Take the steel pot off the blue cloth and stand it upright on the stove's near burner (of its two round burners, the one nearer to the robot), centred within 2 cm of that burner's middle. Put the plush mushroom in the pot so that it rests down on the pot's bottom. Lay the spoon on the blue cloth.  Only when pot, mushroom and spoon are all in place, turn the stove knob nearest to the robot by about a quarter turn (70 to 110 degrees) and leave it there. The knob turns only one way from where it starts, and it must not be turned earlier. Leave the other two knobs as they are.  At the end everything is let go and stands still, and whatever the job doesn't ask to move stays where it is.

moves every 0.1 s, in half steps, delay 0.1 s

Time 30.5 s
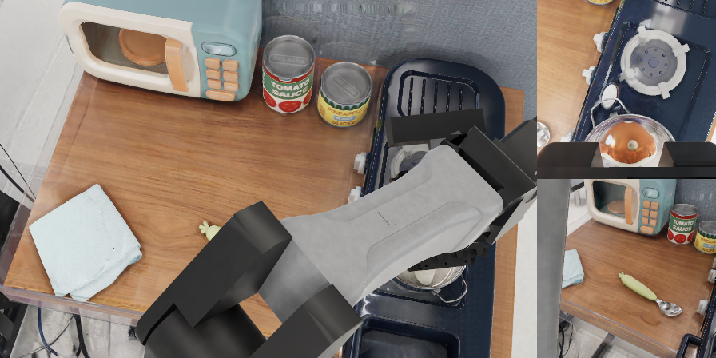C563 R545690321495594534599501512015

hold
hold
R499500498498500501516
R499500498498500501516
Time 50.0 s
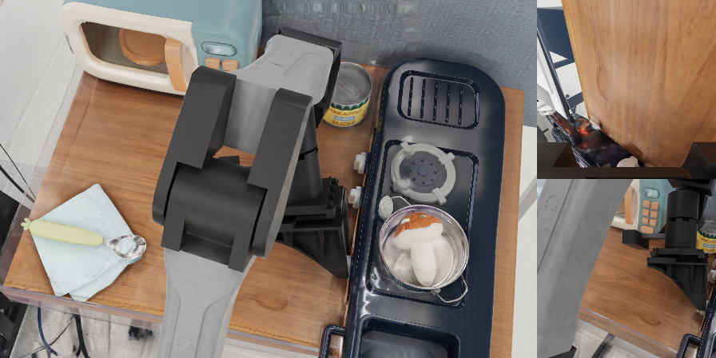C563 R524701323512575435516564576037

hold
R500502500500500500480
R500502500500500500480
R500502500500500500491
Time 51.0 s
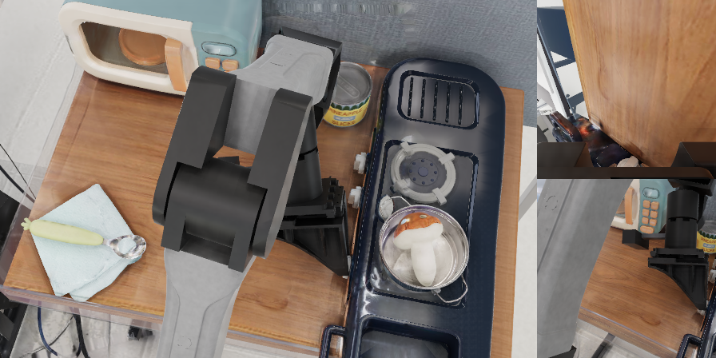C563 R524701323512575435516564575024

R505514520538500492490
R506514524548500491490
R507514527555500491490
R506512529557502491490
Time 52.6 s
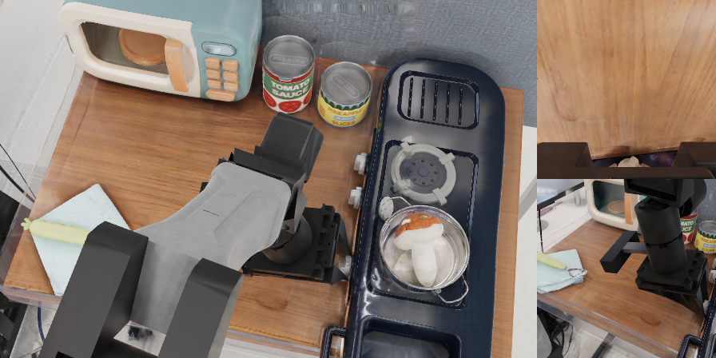C563 R524701323529595507519487597024

R506486531557498491490
R505484533559498492490
R505482533559498492490
R505480533559498492490
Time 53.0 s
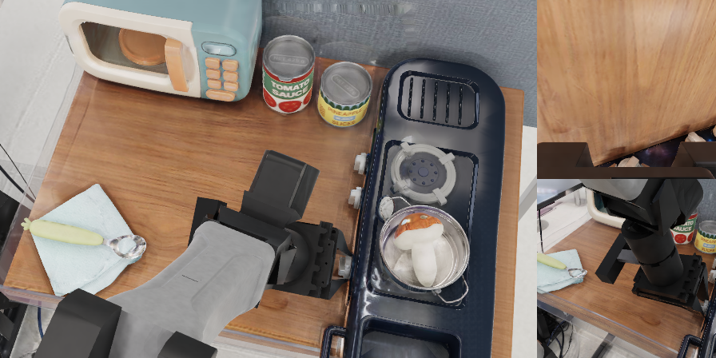C563 R524701323533590529519464591024

R505476533559496490490
R506474531559496490490
R504472528557496489490
R504476524551496489490
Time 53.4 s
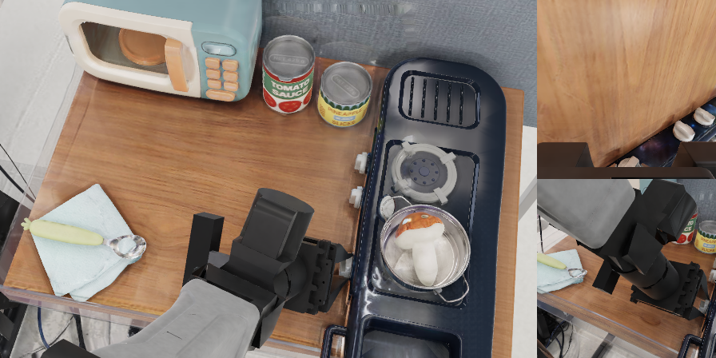C563 R525701324537579548517443580024

R501480519546496492490
R498484514533496495490
R497488510521496498490
R496494505513498499490
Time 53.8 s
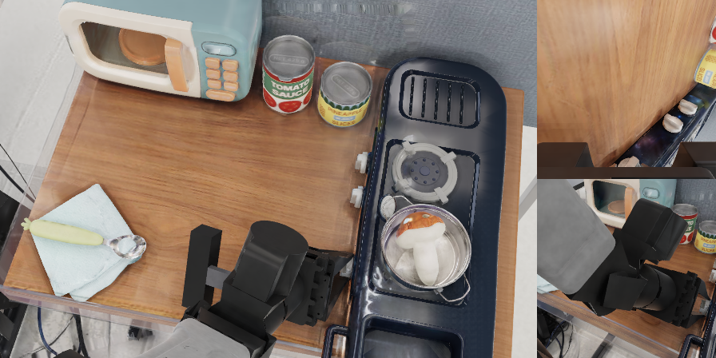C563 R525700324539569561515430570024

R495498503508498500490
R494500500506498500490
R495500503506498502490
R496500501
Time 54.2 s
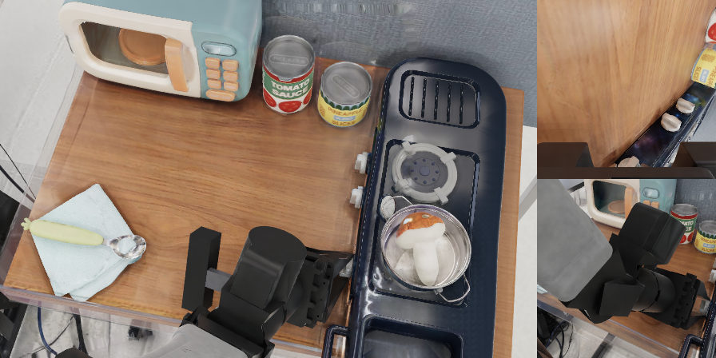C563 R525700324540567563515428568024

R495500503
R495500503
R495500503
R496500501
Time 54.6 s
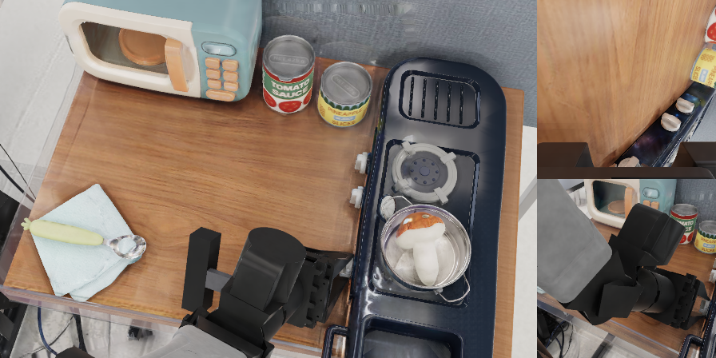C563 R525700324540567563515428567024

R496498501
R496500501
hold
hold
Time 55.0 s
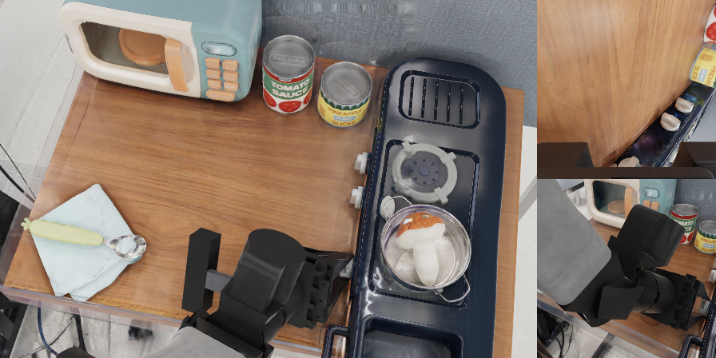C563 R525700324540566563514427567024

hold
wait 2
R498500501500498500514
R498500501500498500513
R498500501500500500511
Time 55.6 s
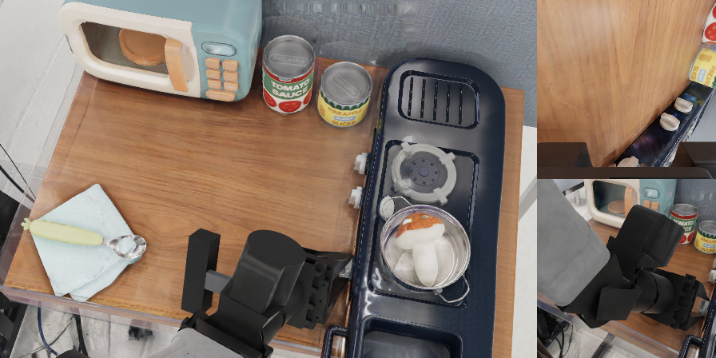C563 R524700324539566564514427567032

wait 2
R505500497
R503500497
R483496501
R465492507
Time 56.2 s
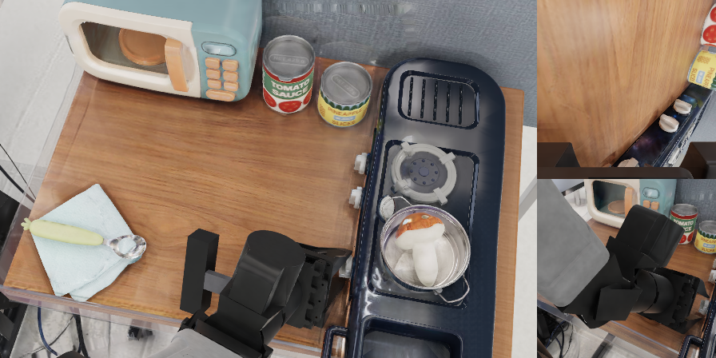C563 R524700324539566564514427566036

R459460507
R468436497
R484422491496508501500
R492422491494508500500
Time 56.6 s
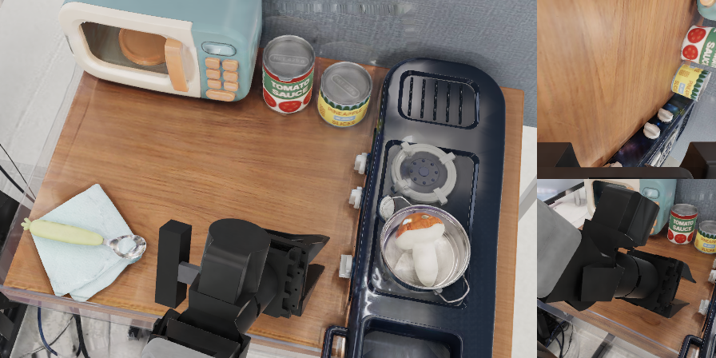C563 R517693327537563568512424564036

R496466484487506502500
R496502478482506503500
R498518479482504503500
R499512487487504501500
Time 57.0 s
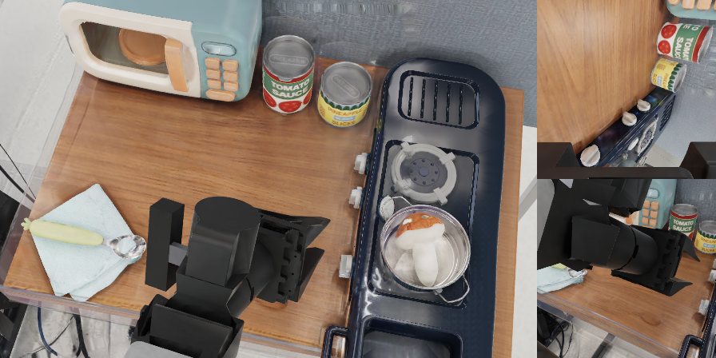C563 R517685327539563567513424564036

R501502496494502500500
R502496501
R503492503
R503490505
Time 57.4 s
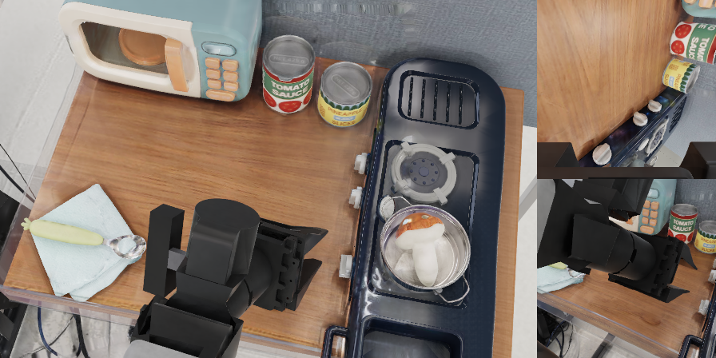C563 R516687325539567564515427567036

R503492505
hold
hold
hold
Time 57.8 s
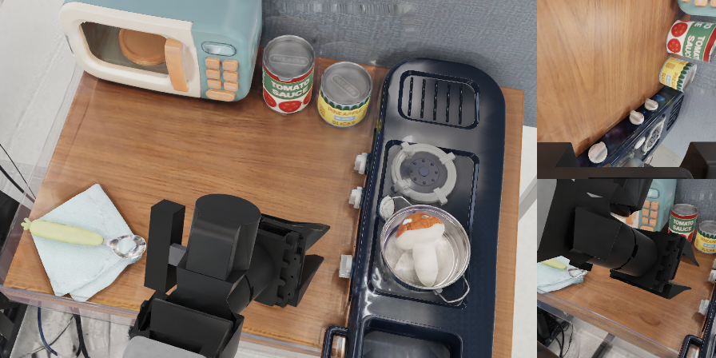C563 R517685326539566564515427567036

hold
hold
hold
hold
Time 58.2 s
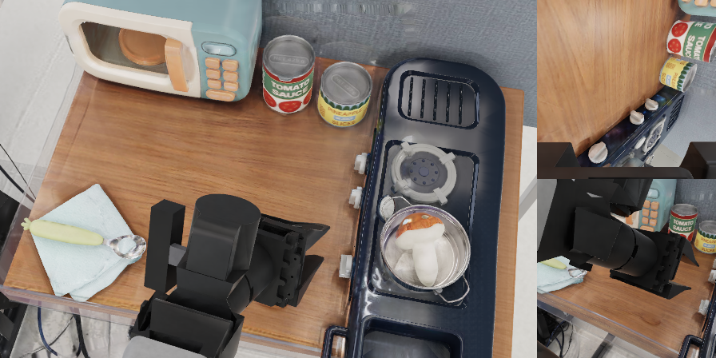C563 R517685326539566564515427567036

hold
hold
hold
hold
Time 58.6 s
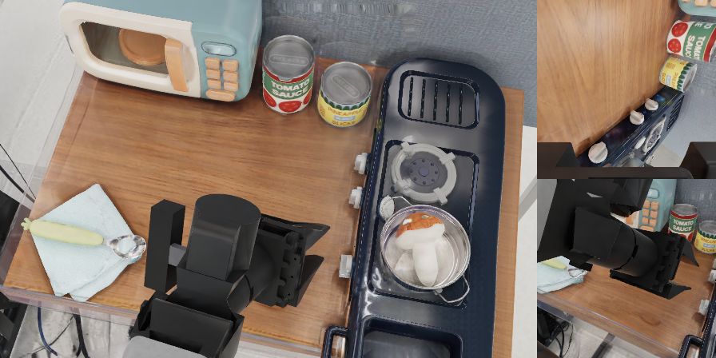C563 R517685326539566564515427567036

hold
hold
hold
hold
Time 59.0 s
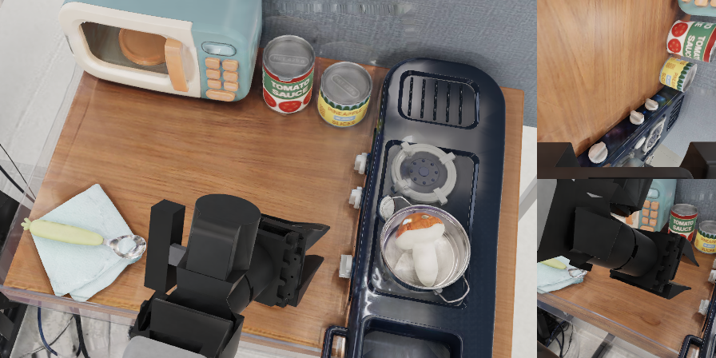C563 R517685326539566564515427567036

done
